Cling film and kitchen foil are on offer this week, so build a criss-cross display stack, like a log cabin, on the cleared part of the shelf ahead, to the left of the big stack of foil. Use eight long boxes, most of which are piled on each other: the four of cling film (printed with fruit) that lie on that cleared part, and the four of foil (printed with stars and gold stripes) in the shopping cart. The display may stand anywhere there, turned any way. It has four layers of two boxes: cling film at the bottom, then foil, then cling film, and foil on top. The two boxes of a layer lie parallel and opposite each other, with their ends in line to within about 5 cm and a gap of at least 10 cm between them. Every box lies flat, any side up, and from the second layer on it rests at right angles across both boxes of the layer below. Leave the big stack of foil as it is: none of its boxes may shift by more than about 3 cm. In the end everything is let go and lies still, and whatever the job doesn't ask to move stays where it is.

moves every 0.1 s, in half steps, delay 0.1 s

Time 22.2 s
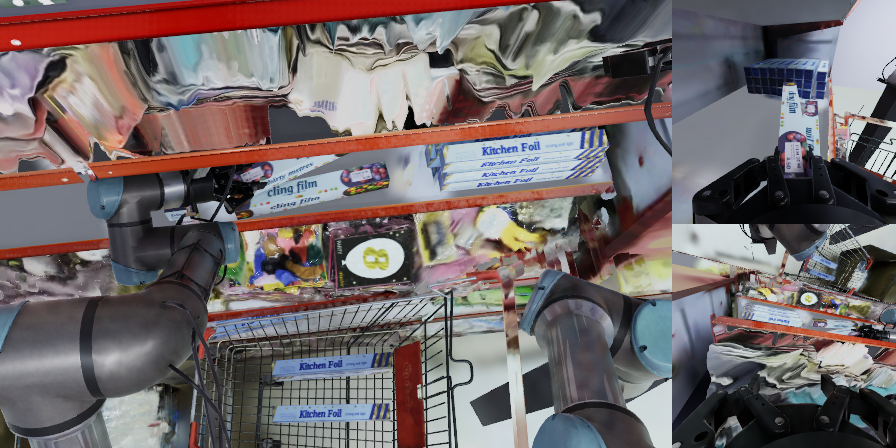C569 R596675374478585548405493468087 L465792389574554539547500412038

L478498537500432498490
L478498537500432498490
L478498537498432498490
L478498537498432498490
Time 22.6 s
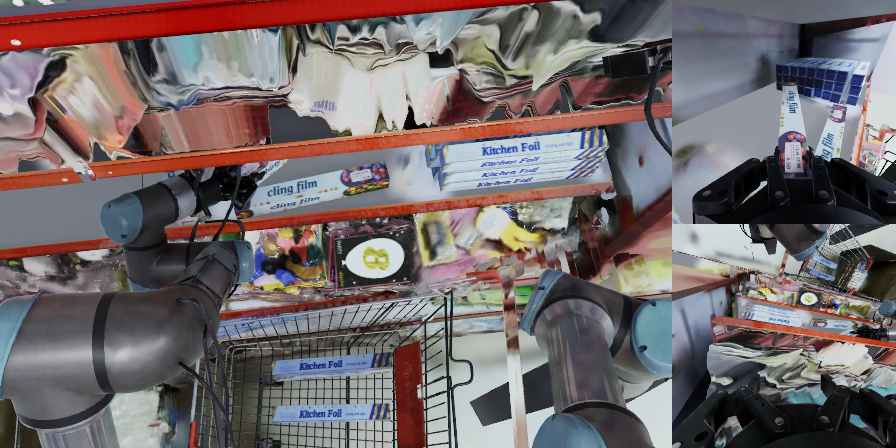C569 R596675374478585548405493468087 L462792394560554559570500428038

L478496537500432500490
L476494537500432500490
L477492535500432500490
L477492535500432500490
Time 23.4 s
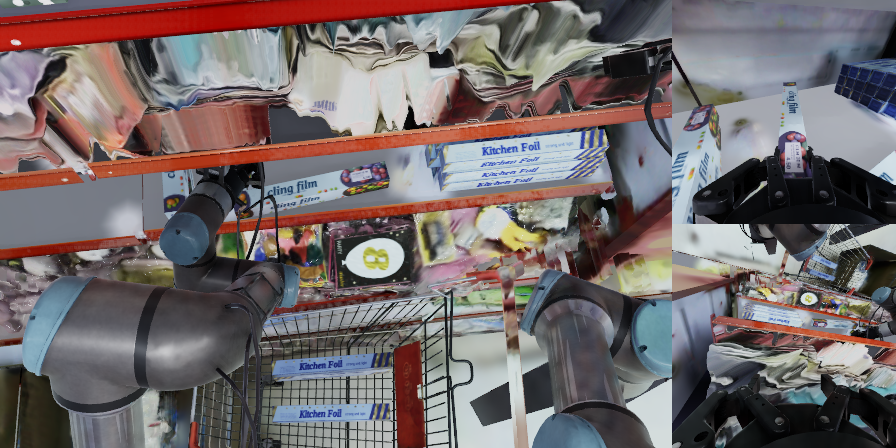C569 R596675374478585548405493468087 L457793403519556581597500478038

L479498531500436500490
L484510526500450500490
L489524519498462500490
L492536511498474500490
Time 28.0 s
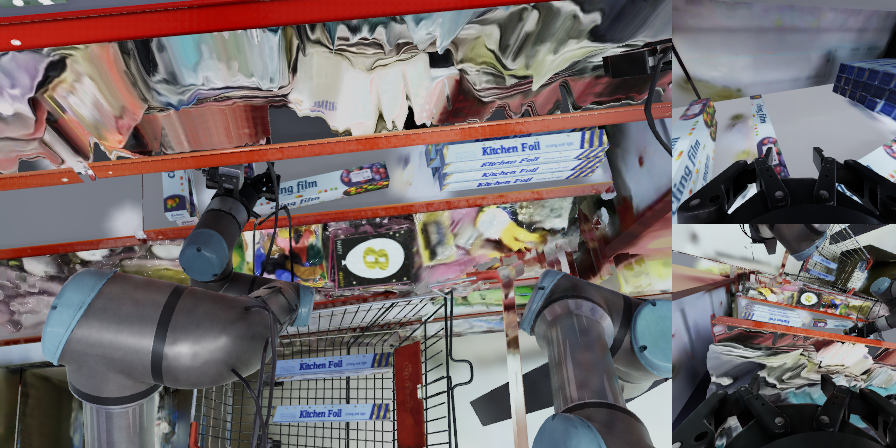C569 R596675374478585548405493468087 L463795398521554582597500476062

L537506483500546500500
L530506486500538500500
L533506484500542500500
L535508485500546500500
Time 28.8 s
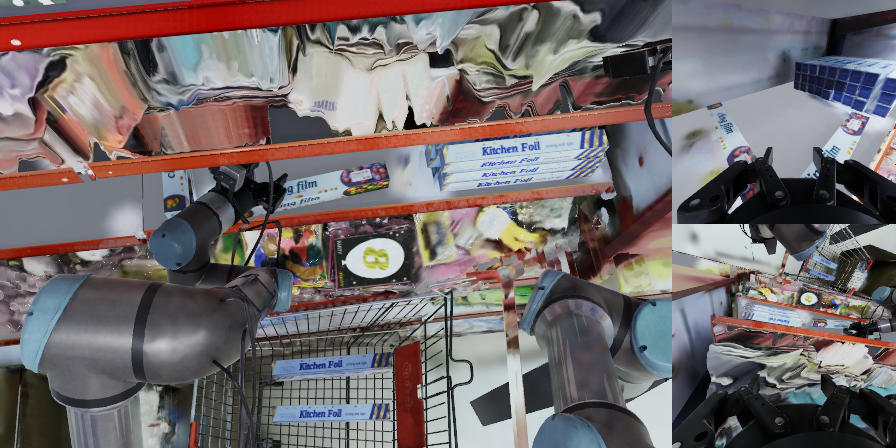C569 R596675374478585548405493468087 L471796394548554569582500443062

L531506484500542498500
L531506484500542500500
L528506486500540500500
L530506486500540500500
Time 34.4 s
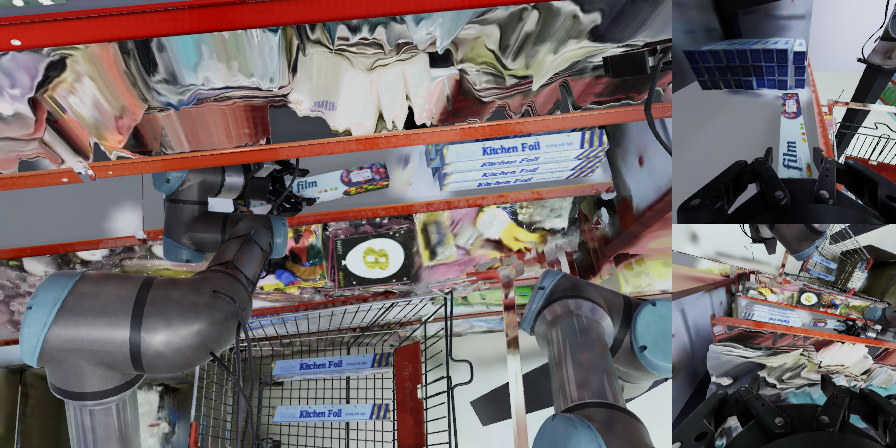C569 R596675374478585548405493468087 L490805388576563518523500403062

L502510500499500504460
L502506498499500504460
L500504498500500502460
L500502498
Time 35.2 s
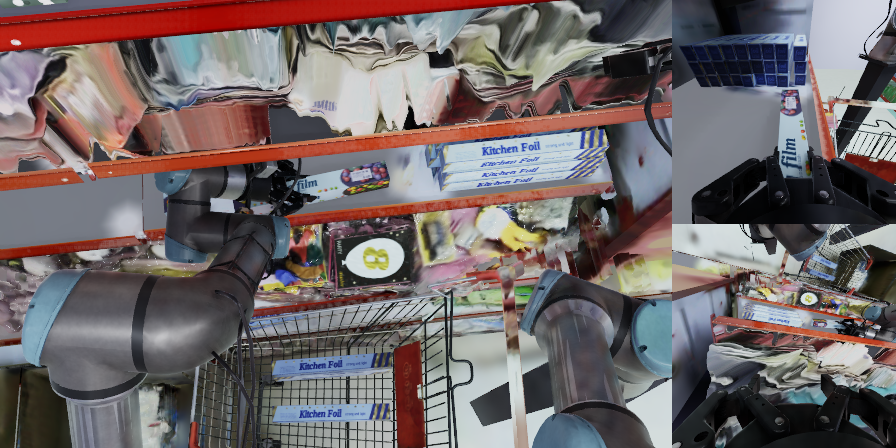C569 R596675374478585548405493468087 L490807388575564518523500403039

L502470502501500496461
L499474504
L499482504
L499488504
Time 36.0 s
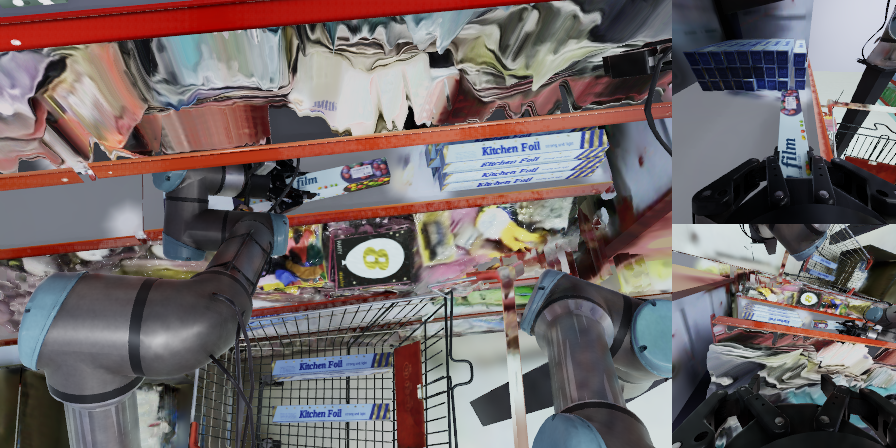C569 R596675374478585548405493468087 L490804388576563518523500403039

hold
hold
hold
hold
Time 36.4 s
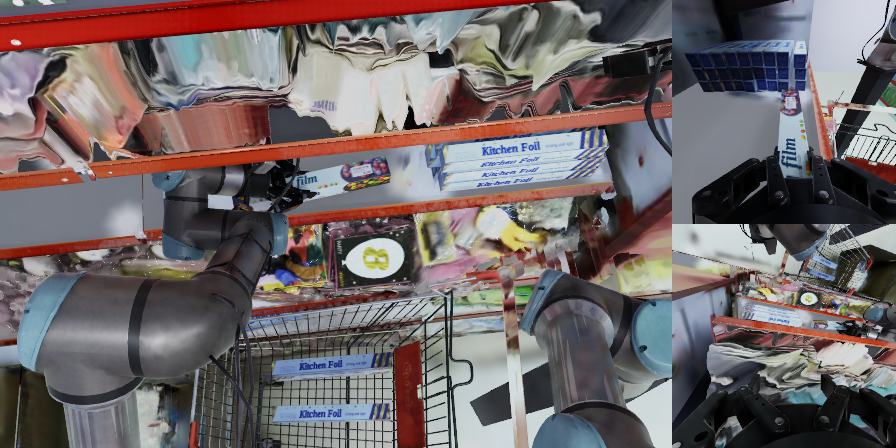C569 R596675374478585548405493468087 L490803389576563518523500403039

hold
L505502511500492500490
L511502522500484500490
L516502533500476500490
L521506537500470500490
L523506540498468500490
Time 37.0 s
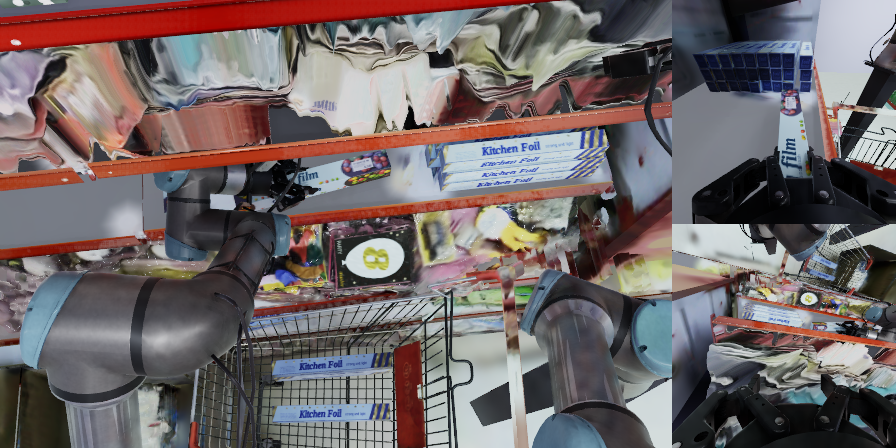C569 R596675374478585548405493468087 L491802391575563522529500404039

L521506539500470500490
L521506539498468500490
L521506539500468500490
L522506542500468500490
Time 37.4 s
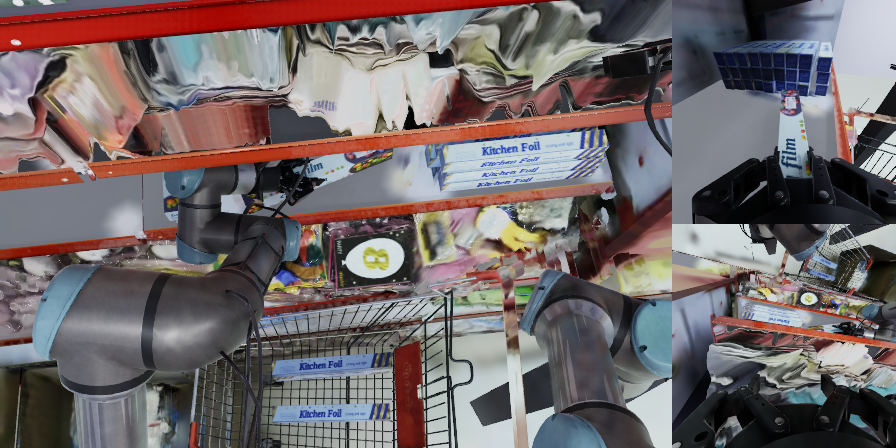C569 R596675374478585548405493468087 L494802396571563532541500409039

L521506539500468500490
L520506541500468500490
L520506541498466500490
L522506544498464500490
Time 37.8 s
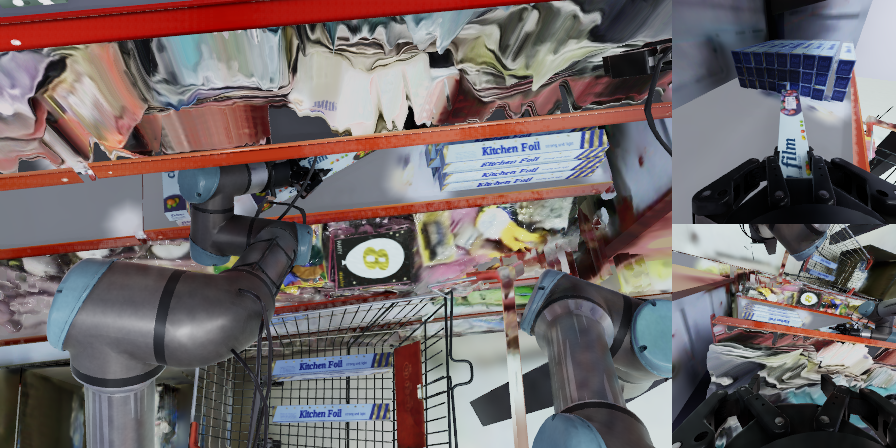C569 R596675374478585548405493468087 L496803401566563541553500415039

L521506539498468500490
L521504539500466500490
L520504541500466500490
L520504541500464500490
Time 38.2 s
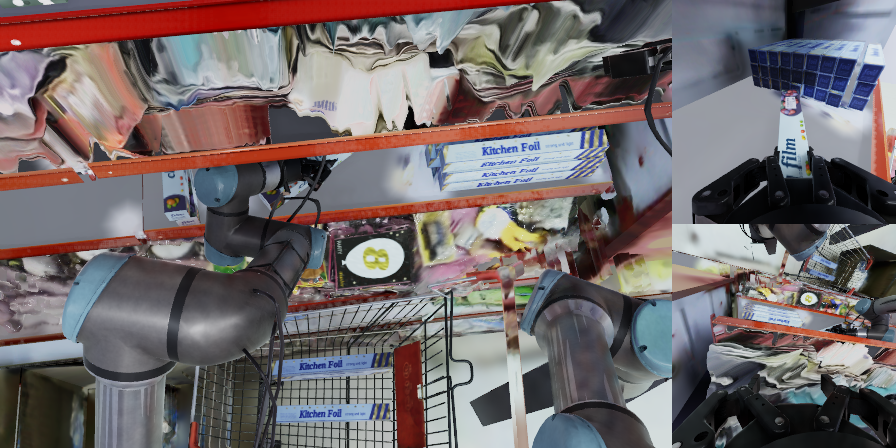C569 R596675374478585548405493468087 L498803406560563550564500424039

L519504537500468500490
L519504537500468500490
L519504537500466500490
L521504539500464500490
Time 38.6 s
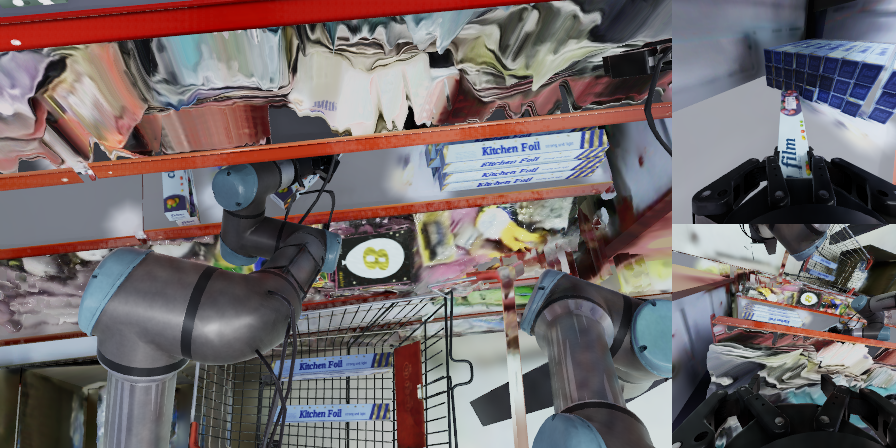C569 R596675374478585548405493468087 L500803411552563558575500433039

L517504533498470500490
L517504535498468500490
L517504535498466500490
L519504539500462502490
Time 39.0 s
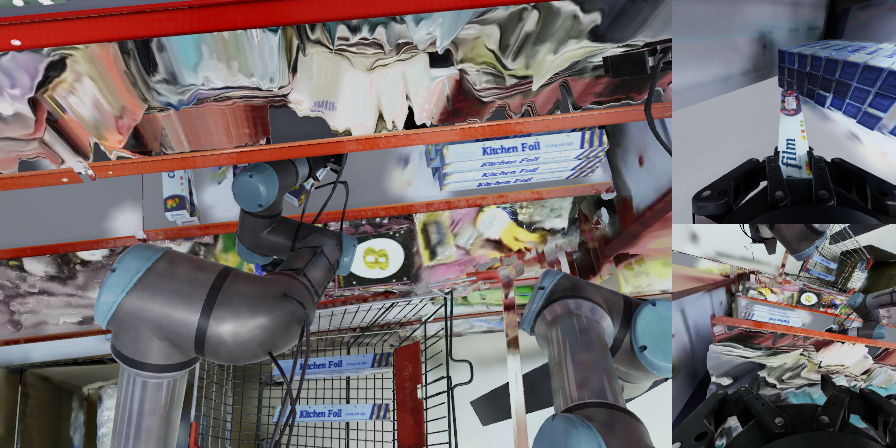C569 R596675374478585548405493468087 L503803415543563564583500444039

L516504533500470502490
L517506533500468502490
L517506535500466500490
L519506537498464500490
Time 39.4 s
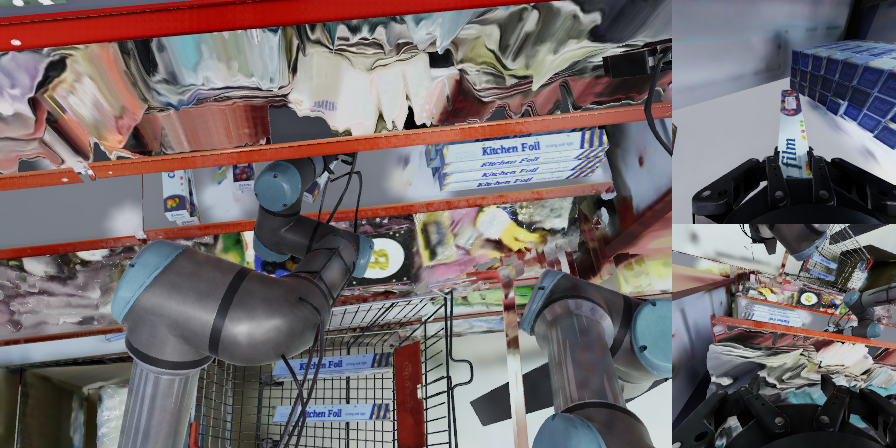C569 R596675374478585548405493468087 L504802420534563570590500457039

L516506531498470500490
L516506533498468500490
L517506533500466500490
L519506537500464502490
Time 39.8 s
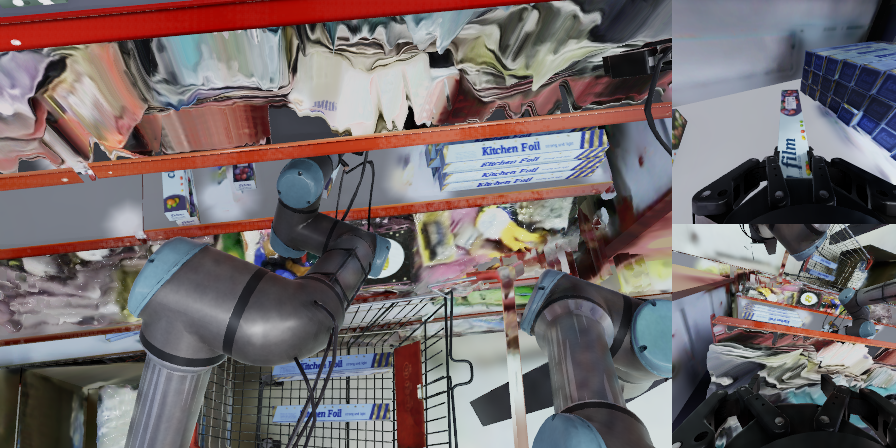C569 R596675374478585548405493468087 L506803424524564573595499470039

L516506531500470502490
L516506531500468502490
L517506533500468500490
L519506537498464500490
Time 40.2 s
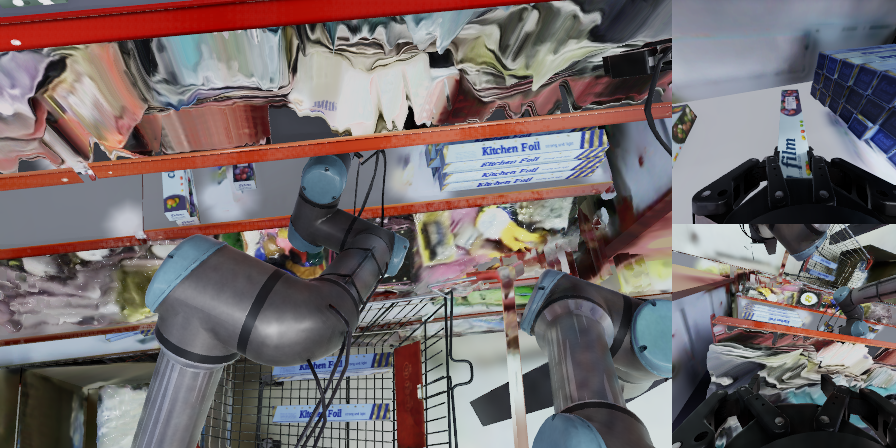C569 R596675374478585548405493468087 L508803428513564576599500483039

L516506531498470500490
L516504531498468500490
L517504533500466502490
L519504535500464502490
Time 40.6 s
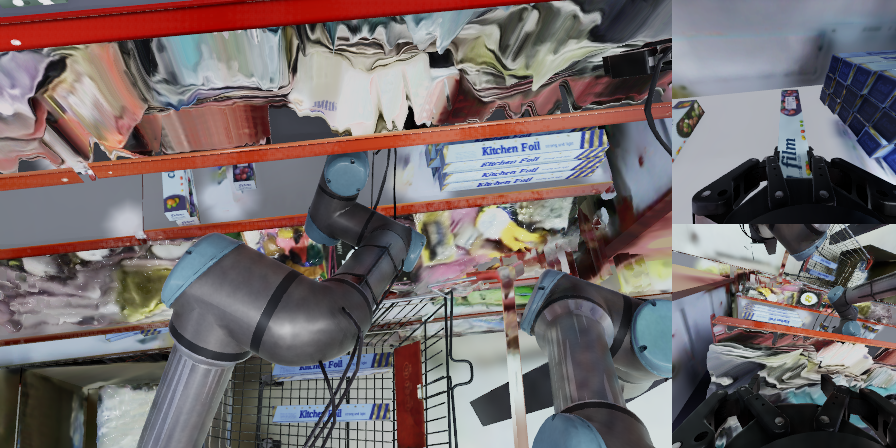C569 R596675374478585548405493468087 L510803432503564577600500497039

L516506529500470502490
L511512520500478500490
L506520511500488500490
L503524505500494500490
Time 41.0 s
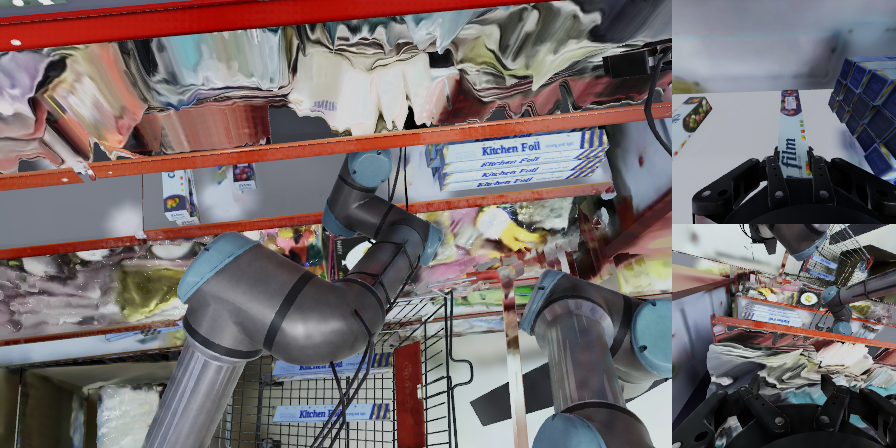C569 R596675374478585548405493468087 L512803436493564577600500510039

L502528502
L502522500
L502516500
L502510500500500500532
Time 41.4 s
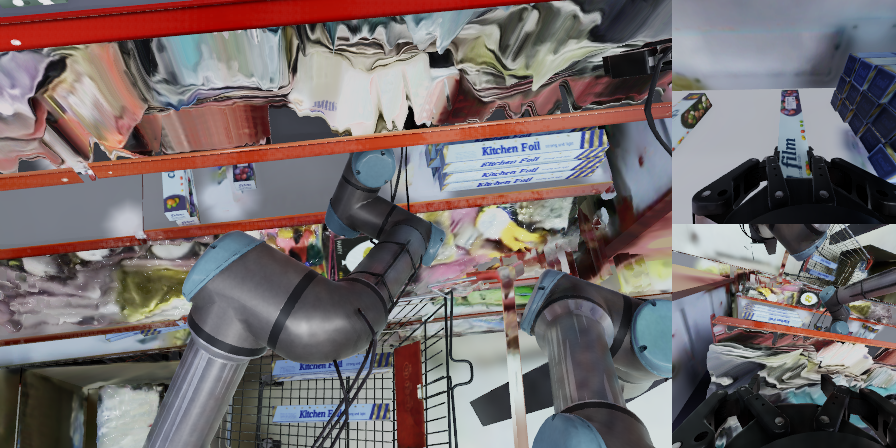C569 R596675374478585548405493468087 L512805437491564576599500511039

L500508500500500500532
L500504500500500500532
L500504498500500500532
L500502498500500500532
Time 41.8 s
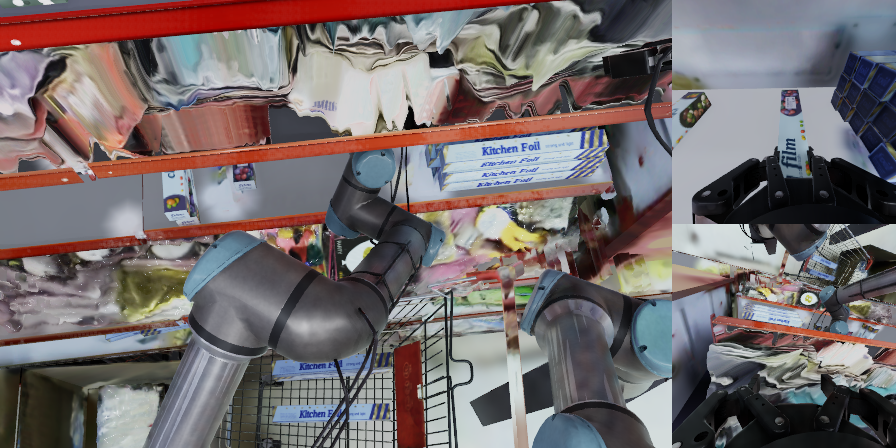C569 R596675374478585548405493468087 L512806437491564576599500511045

L500500498498500502518
L502494488502500502500
L501490478
L503482468506500501500
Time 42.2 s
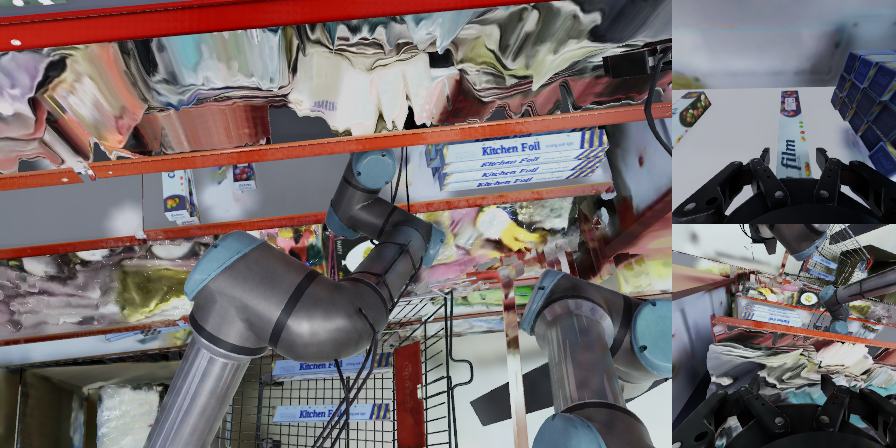C569 R596675374478585548405493468087 L512806436491564576599500511070

L504478474506500501500
L507462451512500500500
L508446428518500501500
L512428403524500501500
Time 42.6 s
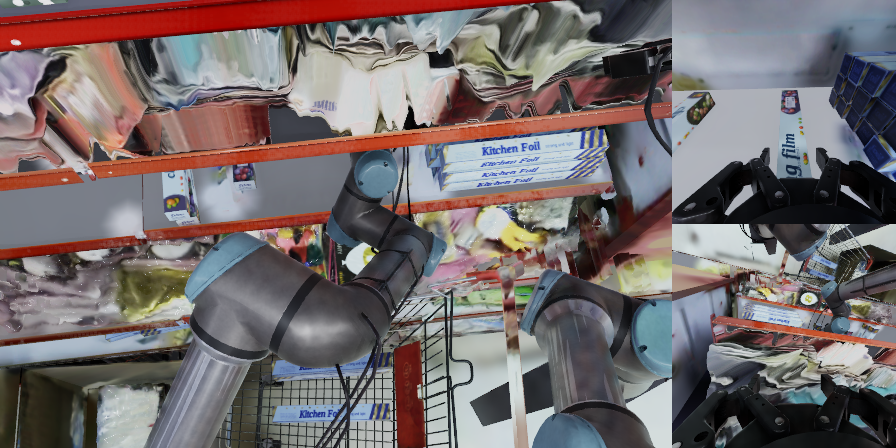C569 R596675374478585548405493468087 L513804432491562578599501511070

L515416385528500502500
L514410373530500502500
L515406367532500503500
L511426396524500503500
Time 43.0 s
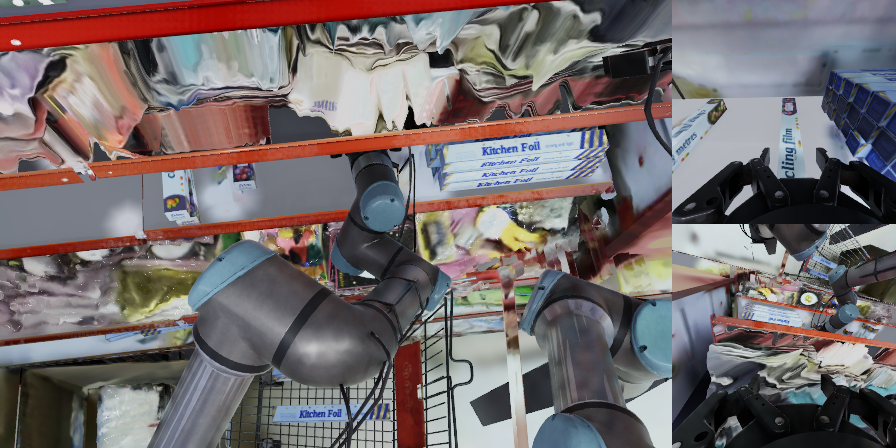C569 R596675374478585548405493468087 L515796419490553584599500511070

L506446430516500502500
L502468460510500501500
L501480480
L499488492
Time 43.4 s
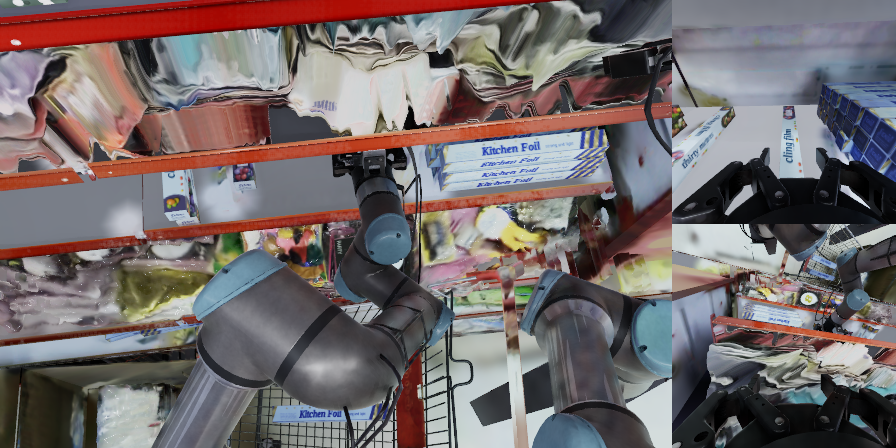C569 R596675374478585548405493468087 L516789409490546588599500512070

L501492496
L500494498
L500496500
hold
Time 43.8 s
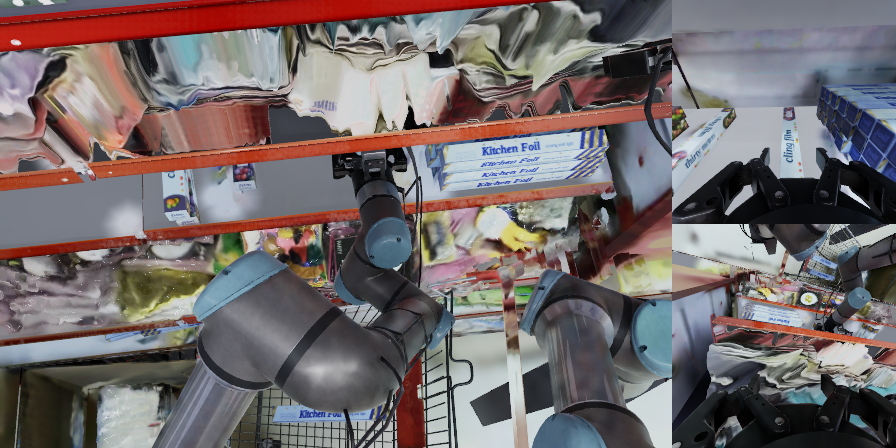C569 R596675374478585548405493468087 L516788408490545589599500512070

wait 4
L500502498499502504500
L501502492498506512500
L502504484497510520500
L502504474496514528500
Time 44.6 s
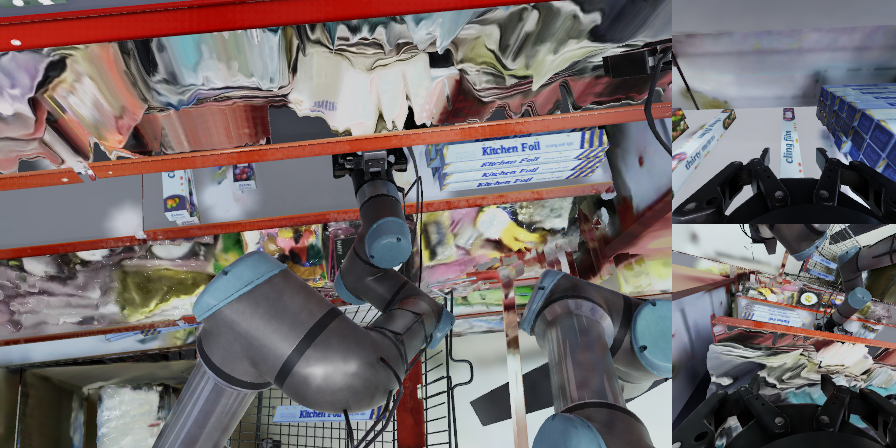C569 R596675374478585548405493468087 L516788408490545589599502511070

L503502466495518536500
L504502458492522543500
L503504452491526549500
L502504446490530557500
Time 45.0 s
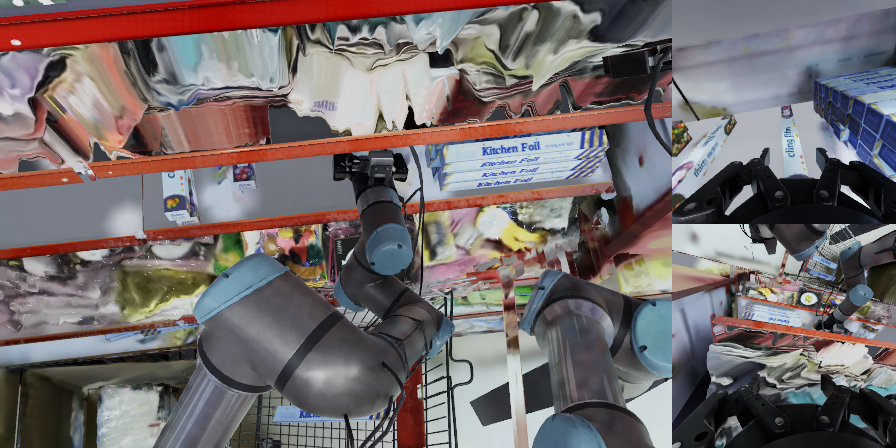C569 R596675374478585548405493468087 L516788404490546588599516503070

L501506439491534563500
L501506436490538569500
L500504431489540573500
L498504427489542577500
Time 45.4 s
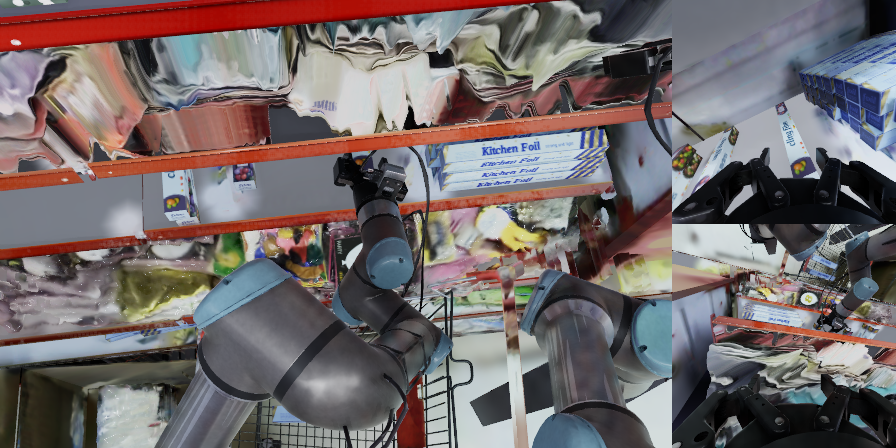C569 R596675374478585548405493468087 L516789398490547588591540489070

L497504425488544581500
L493504422488546583500
L491502420488548585500
L489502420487548587500
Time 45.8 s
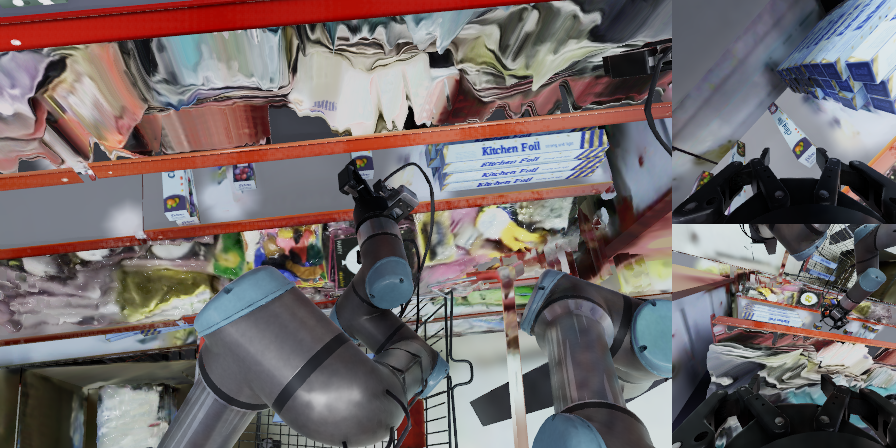C569 R596675374478585548405493468087 L516789389490548587569566471070

L487502419487550587500
L485502419487550587500
L483500421487550587500
L481500422489550587500
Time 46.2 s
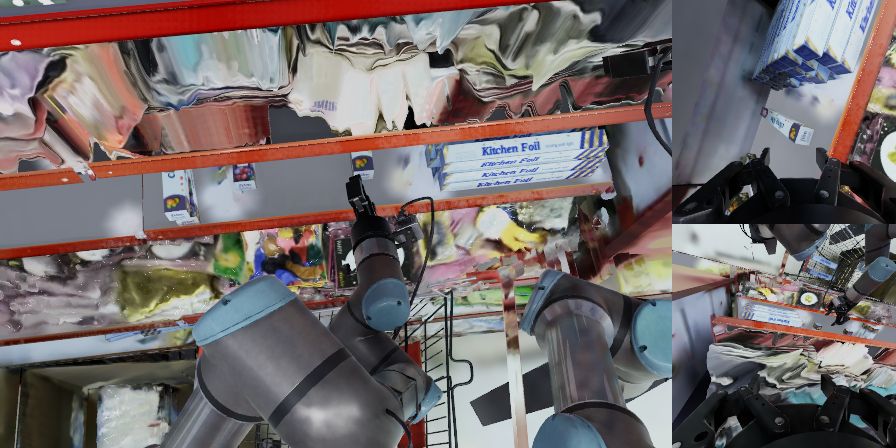C569 R596675374478585548405493468087 L515790379490549587534583456070

L479500424490548585500
L478500426490548583500
L478498430491546579500
L477498434491544576500
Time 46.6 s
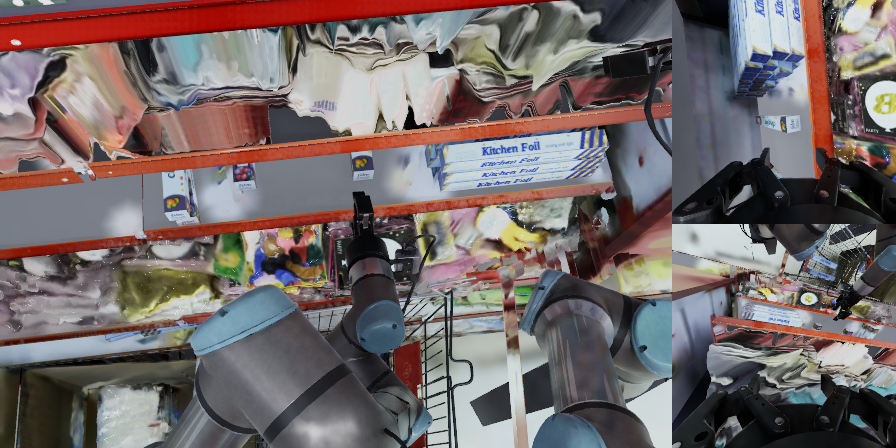C569 R596675374478585548405493468087 L512790370490550586493586450070

L477498438492542572500
L478498442493538566500
L479496448493536562500
L480496455494532554500
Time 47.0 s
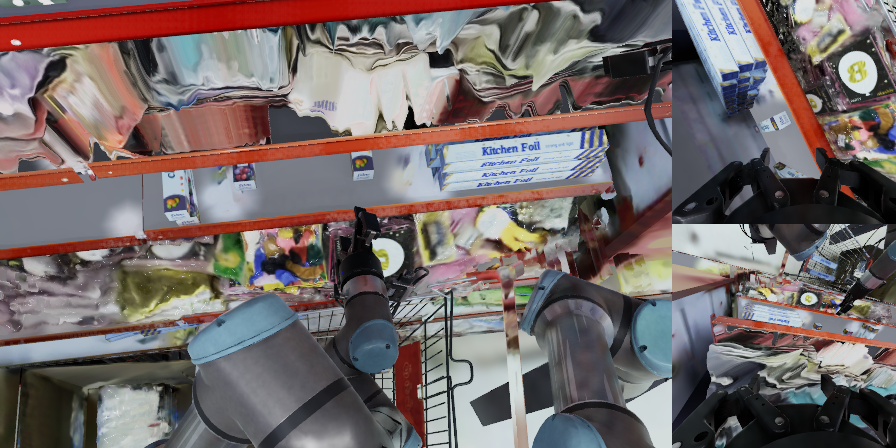C569 R596675374478585548405493468087 L510790363490550586459577451070

L481496461495528548500
L484498467494522540500
L488498474495518532500
L491498480497512522500
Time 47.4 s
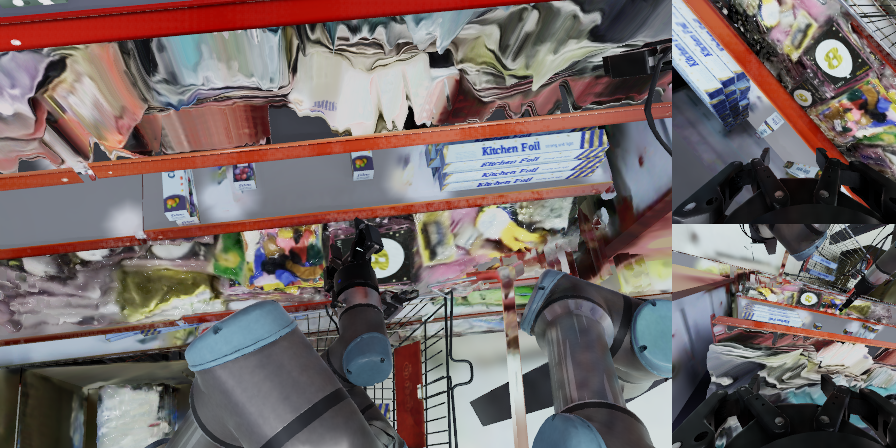C569 R596675374478585548405493468087 L508789358491550586438565455070

L494500487498508514500
L495500491499504508500
L497500495
hold
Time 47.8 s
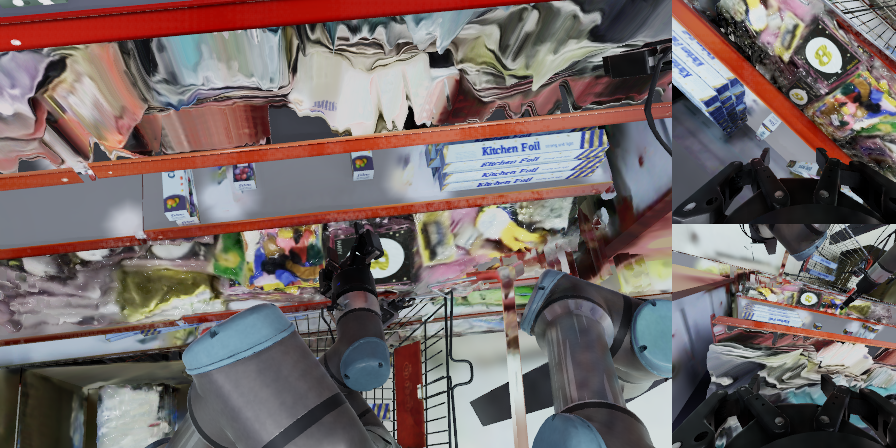C569 R596675374478585548405493468087 L507789356490550586432560457070

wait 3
L500502498500502502500
L502508498499504506500
L503518494496508512500
L505532493491514519500
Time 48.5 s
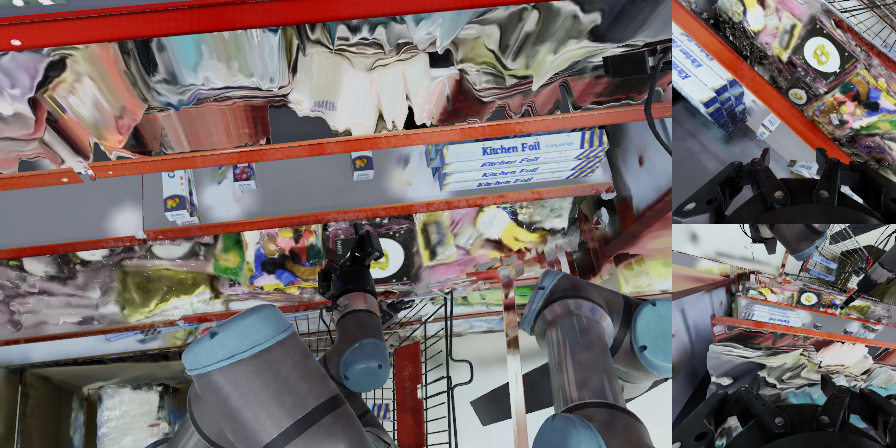C569 R596675374478585548405493468087 L506789356490550586431558458070

L506546489488520529500
L506560485483528536500
L505572480480534544500
L503584476476540551500
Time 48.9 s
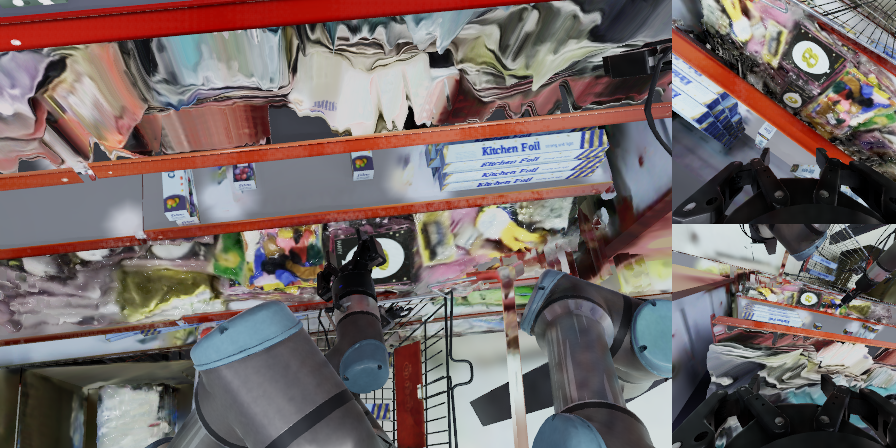C569 R596675374478585548405493468087 L507794354491553584422549461070

L502594472476546557500
L501604468473552563500
L499612462470556566500
L498618457470562568500
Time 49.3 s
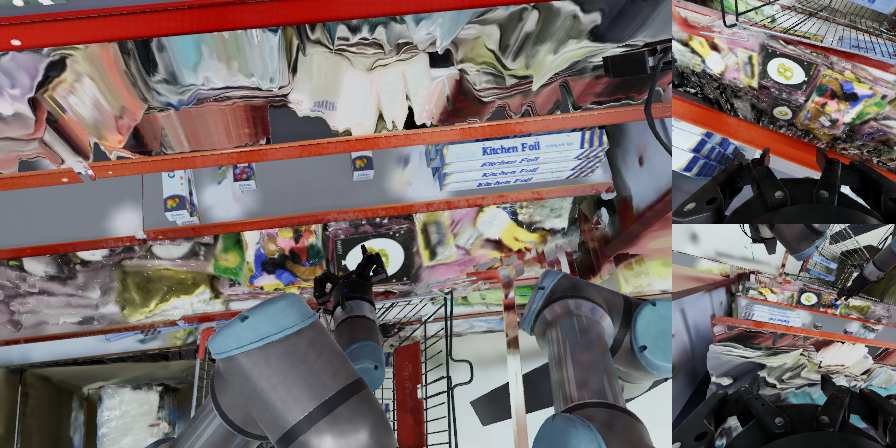C569 R596675374478585548405493468087 L508805351494560580407525474070

L495622451468566570500
L492624446466570570500
L488626442465574572500
L487626437464578570500
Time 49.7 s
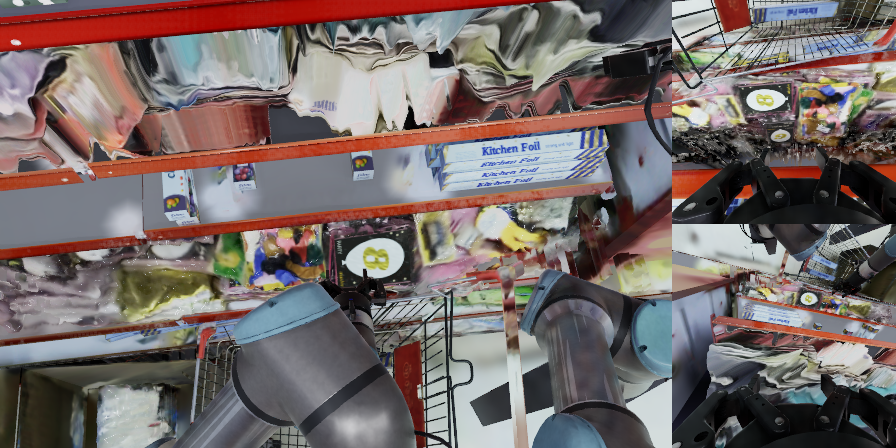C569 R596675374478585548405493468087 L507819345495568573400494499070

L483626433464580568500
L480624428464582566500
L478620426465582564500
L477616424465582560500
